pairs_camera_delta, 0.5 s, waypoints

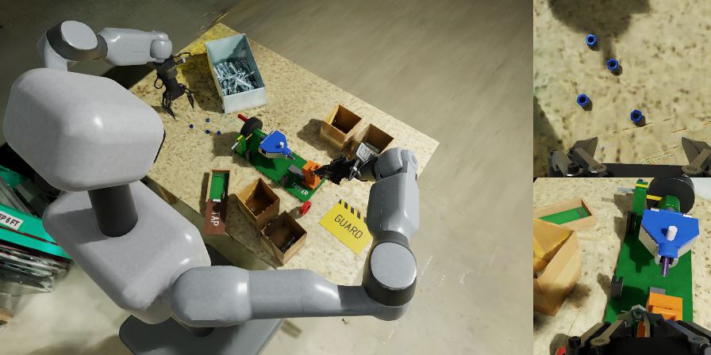R 166 -17 1166, -56 5 83, 49 -79 37, 14. L -330 -258 1422, 18 67 72, -73 58 -36, 88. Camera 1143, 0 -52 -85

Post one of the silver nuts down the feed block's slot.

R: position x=+42 y=-10 z=+10 rotation rx=+1.1 ry=-4.3 rz=+14.3 grip=-14 | L: position x=+0 y=+0 z=+0 rotation rx=+0.0 ry=-0.1 rz=-0.1 grip=+1
